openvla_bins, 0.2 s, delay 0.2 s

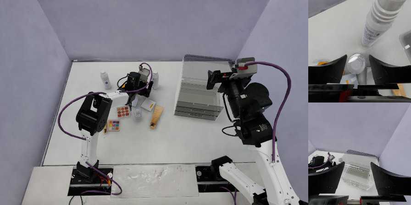R 250 -117 664, -11 -88 46, 99 -11 2, 86. L -58 -91 1104, 40 -36 84, 88 41 -24, 75. Camera 940, 1 -52 -85

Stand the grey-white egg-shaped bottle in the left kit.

128 128 128 128 128 128 255 121 131 106 128 128 128 224
